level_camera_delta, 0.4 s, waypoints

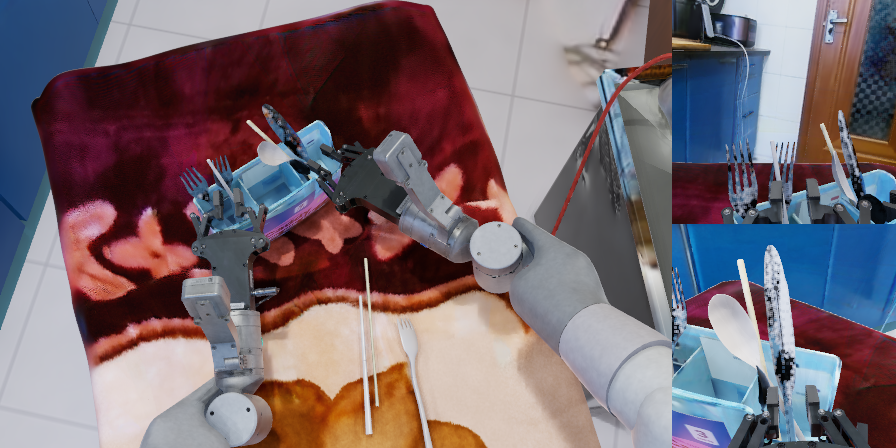R -14 992 453, -79 21 58, 59 -5 81, 20. L -129 946 378, -9 -12 99, 98 -17 7, 17. Camera 1097, 0 94 35, 100 0 0

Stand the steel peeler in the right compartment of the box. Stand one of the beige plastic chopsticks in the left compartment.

R531492476487509494501 L505492453486504503501
